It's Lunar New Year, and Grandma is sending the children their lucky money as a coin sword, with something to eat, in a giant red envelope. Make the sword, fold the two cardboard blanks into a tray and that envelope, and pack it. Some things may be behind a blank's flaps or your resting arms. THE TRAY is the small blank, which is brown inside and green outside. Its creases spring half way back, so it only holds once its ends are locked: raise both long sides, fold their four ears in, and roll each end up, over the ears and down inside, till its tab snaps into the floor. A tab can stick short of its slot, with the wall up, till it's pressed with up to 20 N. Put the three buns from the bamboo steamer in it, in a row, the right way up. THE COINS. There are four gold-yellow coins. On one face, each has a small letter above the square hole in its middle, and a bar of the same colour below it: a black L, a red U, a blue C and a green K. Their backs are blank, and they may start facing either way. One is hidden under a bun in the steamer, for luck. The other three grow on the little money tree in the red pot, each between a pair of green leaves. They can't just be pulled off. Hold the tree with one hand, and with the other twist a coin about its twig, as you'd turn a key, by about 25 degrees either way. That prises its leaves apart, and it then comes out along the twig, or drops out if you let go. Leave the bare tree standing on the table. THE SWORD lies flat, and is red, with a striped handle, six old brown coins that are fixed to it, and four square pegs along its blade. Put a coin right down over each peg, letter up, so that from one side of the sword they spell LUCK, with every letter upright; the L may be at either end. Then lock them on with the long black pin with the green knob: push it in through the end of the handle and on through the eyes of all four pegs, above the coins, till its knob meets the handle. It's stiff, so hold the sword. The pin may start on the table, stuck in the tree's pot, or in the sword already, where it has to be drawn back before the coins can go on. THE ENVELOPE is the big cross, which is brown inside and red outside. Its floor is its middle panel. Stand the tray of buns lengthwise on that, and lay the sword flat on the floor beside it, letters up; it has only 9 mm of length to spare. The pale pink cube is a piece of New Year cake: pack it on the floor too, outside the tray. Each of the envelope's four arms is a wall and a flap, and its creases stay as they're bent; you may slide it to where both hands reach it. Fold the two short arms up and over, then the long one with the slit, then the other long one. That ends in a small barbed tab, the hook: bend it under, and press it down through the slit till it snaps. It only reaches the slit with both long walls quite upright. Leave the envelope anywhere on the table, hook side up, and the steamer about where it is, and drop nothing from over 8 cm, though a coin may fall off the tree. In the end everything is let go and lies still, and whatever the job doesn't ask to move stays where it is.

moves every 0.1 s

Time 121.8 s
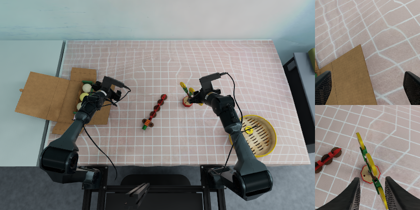C570 R545700342480581555594501534028 L441720357512574566590520461084

L580496499512516496500
L581497499508515495500
L581501498510517491467
L582501498514519486467
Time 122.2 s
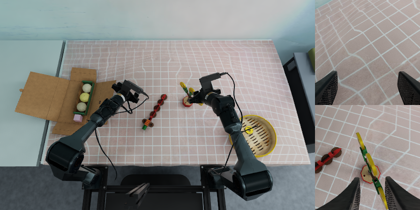C570 R545700342480581555594501534028 L468719356530563571583520448062

L583503496512520484481
L583507492507521484500
L582512487503521486500
L583512486501521487500
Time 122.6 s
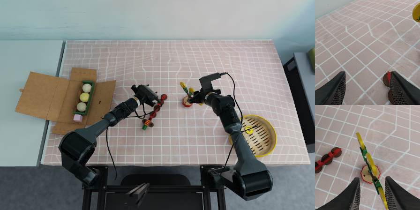C570 R545700342480581555594501534028 L494722354555550567572511432051

L583512485500520487500
L582512484500520487500
L581515483500519490500
L580516482501517492500
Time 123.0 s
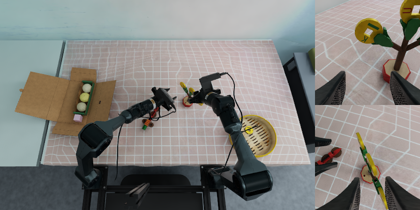C570 R545700342480581555594501534028 L521727350574541553558503418051

L560526486499512497500
L539534490498508500500
L518527495497504501500
L508515497
